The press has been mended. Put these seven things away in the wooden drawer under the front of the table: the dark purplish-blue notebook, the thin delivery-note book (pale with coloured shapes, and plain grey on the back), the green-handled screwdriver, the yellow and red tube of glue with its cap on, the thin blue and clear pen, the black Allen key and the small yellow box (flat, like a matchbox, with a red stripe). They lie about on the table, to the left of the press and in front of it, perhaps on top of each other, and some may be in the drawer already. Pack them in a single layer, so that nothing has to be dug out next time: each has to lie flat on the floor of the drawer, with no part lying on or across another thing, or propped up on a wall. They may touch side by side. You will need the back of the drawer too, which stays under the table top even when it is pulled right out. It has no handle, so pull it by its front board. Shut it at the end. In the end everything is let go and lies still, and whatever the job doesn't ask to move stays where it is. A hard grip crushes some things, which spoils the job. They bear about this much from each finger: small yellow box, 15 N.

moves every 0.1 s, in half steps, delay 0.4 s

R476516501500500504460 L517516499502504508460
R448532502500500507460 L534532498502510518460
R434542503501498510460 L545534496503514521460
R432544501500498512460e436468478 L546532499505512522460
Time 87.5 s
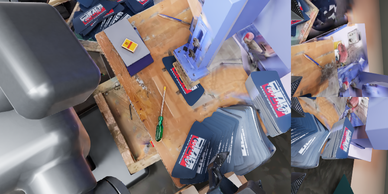C577 R573686246556560557572500430103e462672193 L485683391578558523528500404103e391675321

R434544503500500512460e440462471 L546532499505512522474
R435544498498500511460 L549530498506514520484
R433544500498498511460 L547530502504514519494
R432544501498498511472e446454477 L547532502503516521500
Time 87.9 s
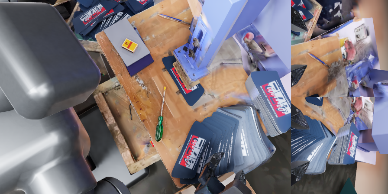C577 R562693247552562558572505431056e453669193 L492690390570569518522504402057e393674333

R432542501500500512487e450448470 L546530503503514521500
R430544498499498513500 L546530503502514518500
R432544499498498511500 L548530503502516518500
R432544501498500511500 L546530503501514520500
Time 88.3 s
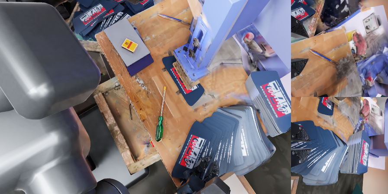C577 R550701247548566558572508431000e441661189 L501698389560579513510508401042e400670348

R431548503499500513500e474448467 L546528503501514520500
R434546507500500514500e486450460 L547528504500516519500
R434548503499498513500 L547528504500516519500
R435548508500498512500 L546526506501516517500e570476524
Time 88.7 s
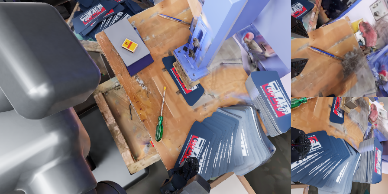C577 R539707247543569558572512432000e433653185 L508705388551586508500509400042e409666359

R437550512499498513500e499470473 L547526504501516517500e573478516
R438550515499498513500e509476468 L549532498498516518500
R440550516497496512500 L550530499496516517500
R439552520500498514500 L549528501496516517500
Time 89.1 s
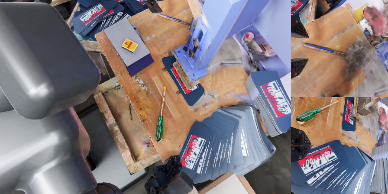C577 R527716249538572558571518432000e429645180 L517713388538592502488507401042e421660368

R445550522501500513500e519496479 L549528501496516517500
R450550522500500512500e527502472 L533512500499508509500
R447552523499496513500 L516496501
R450552530499498513500 L504496500
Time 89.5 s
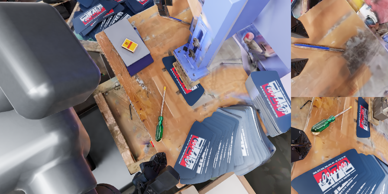C577 R514727253530576557570524432000e430641176 L526722388524597495474501403042e436655370

R454552530500498512500e528522494
R456550531501498513500e534524488
R460548524500496512500
R474530519500498507500
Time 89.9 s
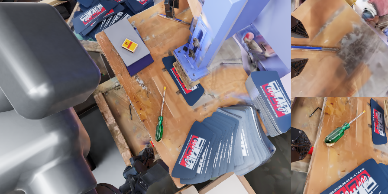C577 R504738257523579556567529432000e434643174 L530723388520598494471500404042e444652370

R479524515498500506500
R479524515498500506500e525514490
R480524516e533512486 Le501508491
R485520509500498504500 Le501510491
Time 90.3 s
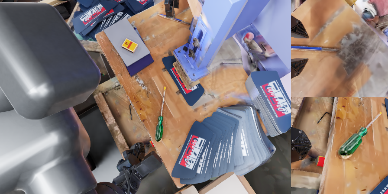C577 R496747262516581557566535433000e438647174 L530723388520598494471500404042e444652370

R484516511 L499504494
R492512509
R493510507501500503500e520506491
R494508506e525506487
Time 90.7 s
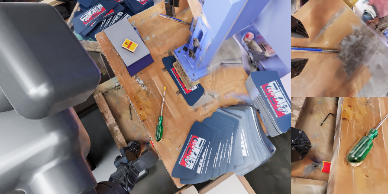C577 R492751264513582556564537432000e441649173 L530723388520598494471500404042e444653370

R495510504
R491508506
R494508506499500502500
R498506503e515506495
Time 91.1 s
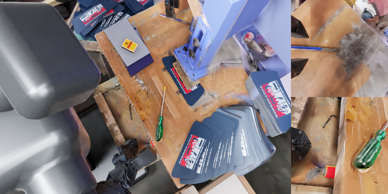C577 R490753265512582556563538432000e443650173 L530723388520598494471500404042e444653369

Re514504493
hold
hold
hold
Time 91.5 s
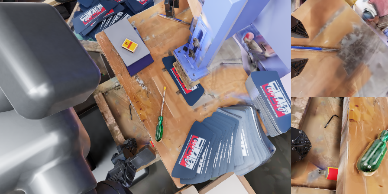C577 R489755266511582556562538432000e444651173 L530723388520598494471500404042e444653369

hold
R492504497 L500500500500500500491
R484508492 L500500500500500500491
R467508481 L500500500500500500493
R458506477
R447504471
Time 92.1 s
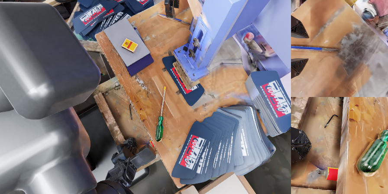C577 R489755266511582556563538432000e445651172 L530723388520598494471500404040e444653369

R435506465e491464477
R430506462498498506500e491462477
R431506463498498506500
R446506470497498505500 L504520498500502500500
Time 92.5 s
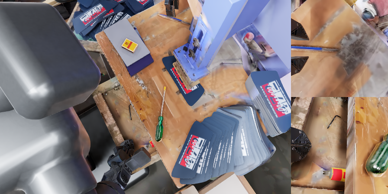C577 R485755264513581557563537432000e443647170 L530723388520598494471500404033e444653369

R461506479 L507536497
R474506485 L503540495499502502500
R480504487 L502532497
R480504487 L503524499e504514483
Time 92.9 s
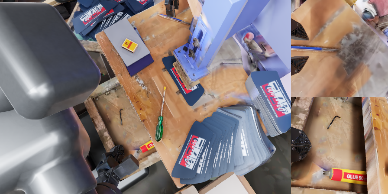C577 R476755258512581557563538432000e441642167 L530723388520598494470500405033e444654369

R482504491 L501516498500502500500e501512487
R482504491 L500510493
R479504489 L499506497
R480504487
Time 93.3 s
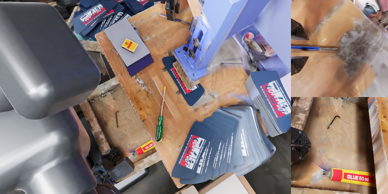C577 R472755257511581557563538432000e440639166 L531731388520598494469500405033e445656366

R483504489 L502504501
R487504491 L502506501
R490500493 L502504501
R493496496 L502504501
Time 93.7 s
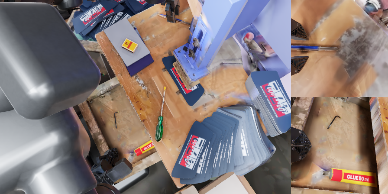C577 R471755256512581557563538432000e440639166 L531732387519598493468500405033e446657365

R495494497
R497496498
R498498496
R498500496
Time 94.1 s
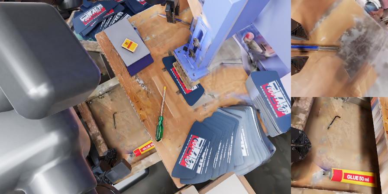C577 R470755255511582557563538433000e439638166 L532733387519598493468500405033e446657364

R499500497
hold
hold
hold
